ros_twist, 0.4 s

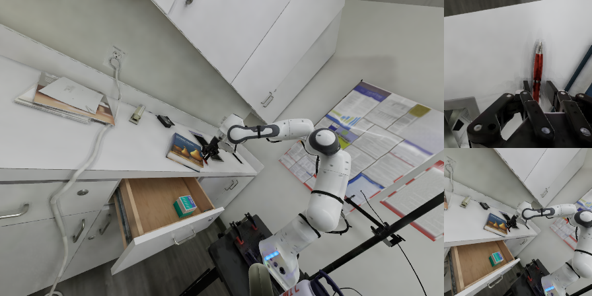R 624 85 13, 0 0 -100, 19 98 0, 32. Camera 156 789 374, 49 -83 -26, -59 -54 61

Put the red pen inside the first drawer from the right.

twist: {linear: {x: 0.001, y: -0.001, z: 0.002}, angular: {x: 0.00, y: 0.00, z: 0.00}}
gripper: {position: 0.032}
